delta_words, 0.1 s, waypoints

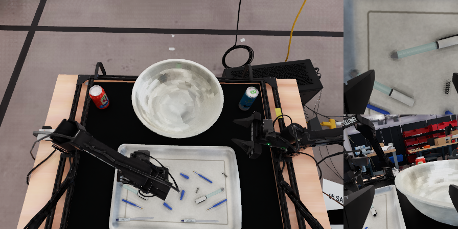R 238 831 326, -97 -8 21, 20 17 96, 80. L -102 926 182, -2 97 23, 100 2 -1, 80. Camera 1024, 0 90 43, 100 0 0

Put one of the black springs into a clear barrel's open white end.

R left 9 down 4 near 17 tipaway 2 ccw 4 tipright 7 L right 0 tipaway 0
